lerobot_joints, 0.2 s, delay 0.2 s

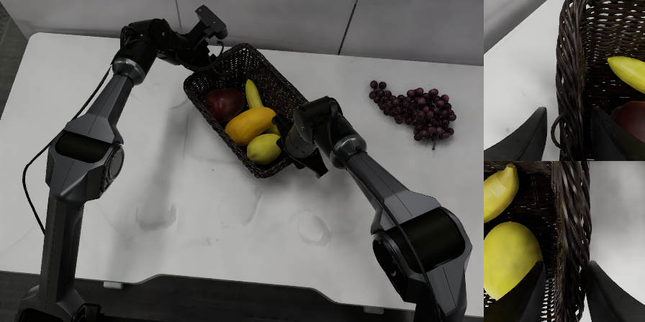R joints 33 120 -90 1 57 77, 376 -70 88, 10 9 -99, -69 -71 -14, 31. L joints -12 144 -129 -26 60 45, 569 128 86, 30 -40 -86, -69 -72 9, 31. Camera 13 -12 937, 37 5 -93, 13 -99 0
{"right_j1.pos": 32.9, "right_j2.pos": 120.1, "right_j3.pos": -90.3, "right_j4.pos": 1.2, "right_j5.pos": 57.5, "right_j6.pos": 77.0, "right_grip.pos": 31, "left_j1.pos": -11.5, "left_j2.pos": 143.8, "left_j3.pos": -129.2, "left_j4.pos": -25.9, "left_j5.pos": 59.5, "left_j6.pos": 45.5, "left_grip.pos": 31}

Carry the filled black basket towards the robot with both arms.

{"right_j1.pos": 32.8, "right_j2.pos": 120.9, "right_j3.pos": -90.6, "right_j4.pos": 1.7, "right_j5.pos": 58.1, "right_j6.pos": 76.8, "right_grip.pos": 0, "left_j1.pos": -11.4, "left_j2.pos": 144.2, "left_j3.pos": -129.9, "left_j4.pos": -26.2, "left_j5.pos": 60.0, "left_j6.pos": 45.4, "left_grip.pos": 0}
